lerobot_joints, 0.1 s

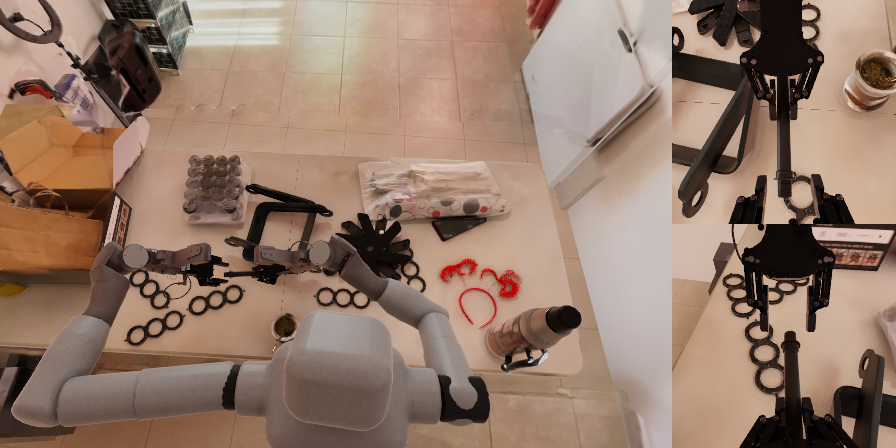R joints 41 4 -61 -90 11 39 43, 320 256 155, -6 84 -54, 99 10 5, 15. L joints -37 104 56 -103 -47 -10 -68, 305 342 183, 10 -66 -74, -99 -10 -5, 41. Camera -19 -2 1242, 42 2 -91, 5 -100 0
{"right_j1.pos": 41.0, "right_j2.pos": 4.2, "right_j3.pos": -60.6, "right_j4.pos": -89.8, "right_j5.pos": 11.4, "right_j6.pos": 39.3, "right_j7.pos": 42.9, "right_grip.pos": 22, "left_j1.pos": -37.3, "left_j2.pos": 103.5, "left_j3.pos": 55.7, "left_j4.pos": -103.0, "left_j5.pos": -47.5, "left_j6.pos": -10.2, "left_j7.pos": -68.2, "left_grip.pos": 59}

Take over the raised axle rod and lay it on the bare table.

{"right_j1.pos": 41.0, "right_j2.pos": 4.2, "right_j3.pos": -60.6, "right_j4.pos": -89.8, "right_j5.pos": 11.4, "right_j6.pos": 39.3, "right_j7.pos": 42.9, "right_grip.pos": 0, "left_j1.pos": -37.4, "left_j2.pos": 101.9, "left_j3.pos": 54.8, "left_j4.pos": -103.7, "left_j5.pos": -46.8, "left_j6.pos": -8.3, "left_j7.pos": -67.3, "left_grip.pos": 60}
